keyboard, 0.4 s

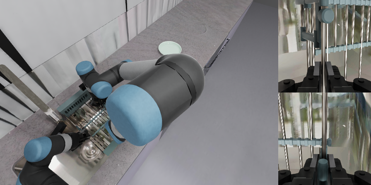R -214 772 443, 11 99 -8, 64 0 77, 9. L -274 774 249, 26 87 42, 57 -49 65, 5. Camera 1077, 0 83 56, 100 0 0

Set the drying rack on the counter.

R> a11 r8 w18 x9 L> a10 r7 w17 x5
